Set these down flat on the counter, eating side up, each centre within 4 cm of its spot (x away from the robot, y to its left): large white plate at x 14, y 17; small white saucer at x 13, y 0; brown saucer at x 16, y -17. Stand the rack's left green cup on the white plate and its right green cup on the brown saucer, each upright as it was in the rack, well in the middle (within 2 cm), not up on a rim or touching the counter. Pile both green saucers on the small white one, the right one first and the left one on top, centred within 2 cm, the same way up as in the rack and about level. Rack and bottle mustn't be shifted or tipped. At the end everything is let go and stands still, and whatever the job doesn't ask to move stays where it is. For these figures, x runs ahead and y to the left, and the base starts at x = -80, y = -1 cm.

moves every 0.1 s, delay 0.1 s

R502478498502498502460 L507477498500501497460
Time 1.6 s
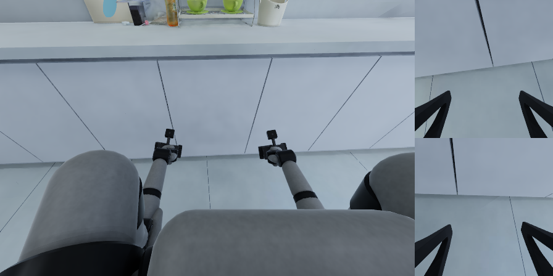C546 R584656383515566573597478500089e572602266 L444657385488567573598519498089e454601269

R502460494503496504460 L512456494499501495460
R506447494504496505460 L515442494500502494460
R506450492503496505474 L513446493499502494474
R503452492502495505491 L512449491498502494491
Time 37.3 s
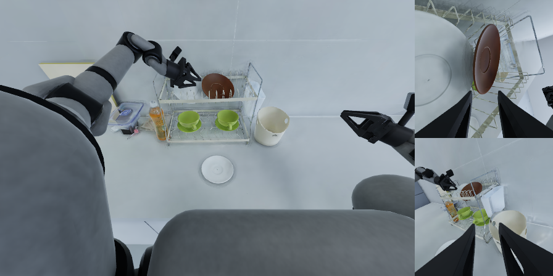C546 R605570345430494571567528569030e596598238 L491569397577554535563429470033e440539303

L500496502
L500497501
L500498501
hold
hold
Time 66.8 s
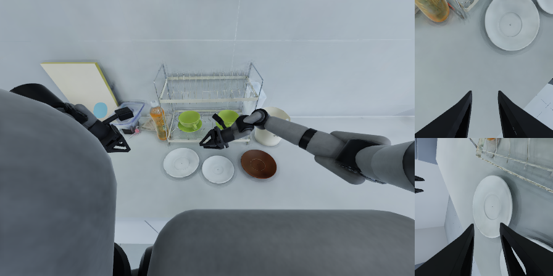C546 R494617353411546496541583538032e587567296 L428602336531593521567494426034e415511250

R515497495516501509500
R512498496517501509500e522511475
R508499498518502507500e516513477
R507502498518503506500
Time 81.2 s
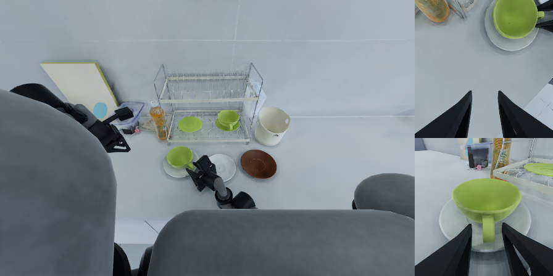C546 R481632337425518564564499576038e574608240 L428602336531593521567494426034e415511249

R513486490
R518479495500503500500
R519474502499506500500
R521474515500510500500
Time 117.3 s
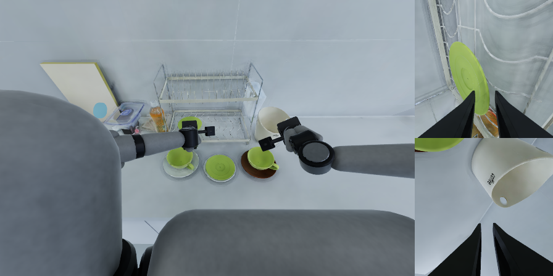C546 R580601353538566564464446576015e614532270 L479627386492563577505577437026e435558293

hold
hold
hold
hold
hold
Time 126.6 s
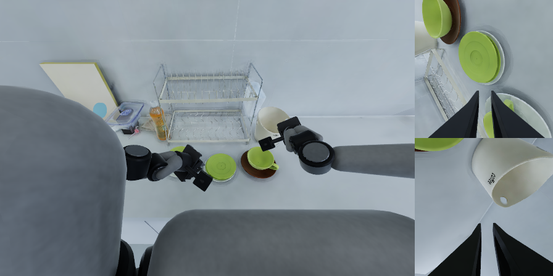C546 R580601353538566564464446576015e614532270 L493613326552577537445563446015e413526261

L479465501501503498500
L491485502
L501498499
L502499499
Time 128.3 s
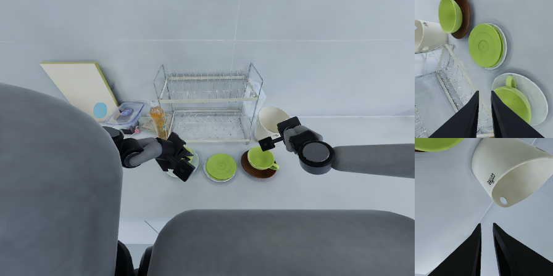C546 R580601353538566564464446576015e614532270 L486602327556575536444566449015e414516252

hold
hold
hold
hold
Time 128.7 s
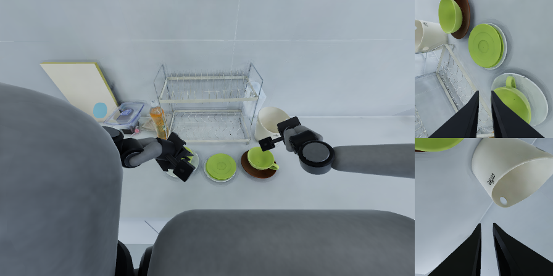C546 R580601353538566564464446576015e614532270 L486602327556575536444566449015e414516252

done
